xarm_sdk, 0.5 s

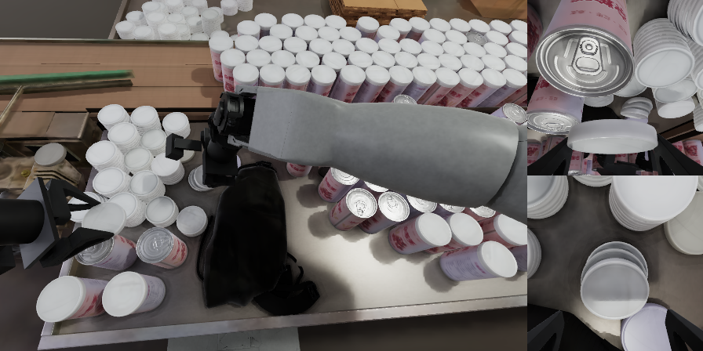R 531 14 61, 6 36 -93, 100 4 8, 78. L 392 186 149, 25 -42 -87, 88 48 2, 64. Camera 259 -60 550, 45 -9 -89, -8 -100 6
right.set_servo_cartesian([530.9, 13.9, 61.5, 175.2, -20.7, 94.1])
right.set_gripper_position(740)
left.set_servo_cartesian([392.4, 185.8, 149.3, 178.7, 29.0, 118.1])
left.set_gripper_position(602)

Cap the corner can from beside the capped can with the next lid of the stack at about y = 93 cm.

right.set_servo_cartesian([533.4, 18.3, 53.3, 174.9, -17.4, 95.2])
right.set_gripper_position(748)
left.set_servo_cartesian([361.3, 213.5, 148.8, 179.9, 32.1, 123.9])
left.set_gripper_position(563)
